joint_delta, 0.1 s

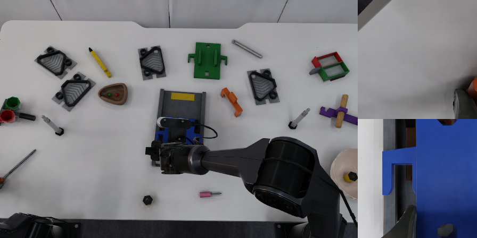R joints 64 121 -66 -38 40 99, 238 1 43, 35 -4 -94, -9 -100 1, 88. L joints 76 120 -49 -40 44 -29, 151 526 16, 35 -31 -88, 65 76 -1, 16. Camera -1 1 858, 38 0 -92, -1 -100 0

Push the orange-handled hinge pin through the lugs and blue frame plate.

R500500500500500500459 L493428499542554440484
